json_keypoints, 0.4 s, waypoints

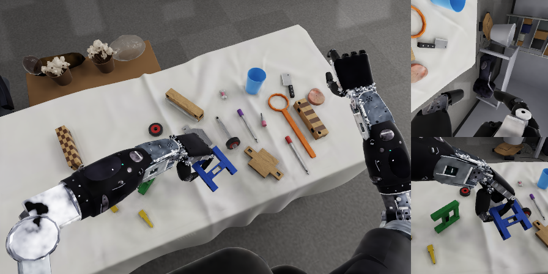R 442 -501 230, 83 -30 -47, 50 5 86, 41, tips 28 8 145, 17 72 142, 2 26 75, -14 30 76, -32 34 79. L 338 -88 113, -23 -14 -96, 32 -95 6, 15, tips -16 28 139, -5 68 135, 6 33 70, 22 35 69, 39 39 69. Camera 125 -7 764, 41 -18 -89, -39 -92 1
{"right": {"points": [342.1, -465.4, 285.8, 426.4, -503.2, 203.3, 457.4, -499.8, 256.3], "thumb": [28.3, 8.3, 145.4], "index": [16.7, 72.0, 142.3], "middle": [1.8, 26.4, 74.6], "ring": [-14.4, 29.7, 76.1], "little": [-31.7, 33.5, 78.7]}, "left": {"points": [364.8, -71.9, 228.5, 343.4, -104.8, 113.8, 332.1, -71.6, 111.7], "thumb": [-15.8, 28.2, 139.0], "index": [-5.0, 67.6, 134.7], "middle": [5.7, 33.0, 69.5], "ring": [22.1, 34.6, 68.6], "little": [38.7, 38.8, 69.5]}}

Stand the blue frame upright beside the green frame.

{"right": {"points": [342.1, -465.3, 285.7, 426.8, -503.1, 203.9, 457.0, -499.8, 255.7], "thumb": [28.3, 8.2, 145.4], "index": [16.8, 72.4, 142.4]}, "left": {"points": [382.0, -8.7, 270.6, 406.9, -25.6, 154.0, 402.8, -6.1, 152.1], "thumb": [-15.8, 28.0, 139.1]}}
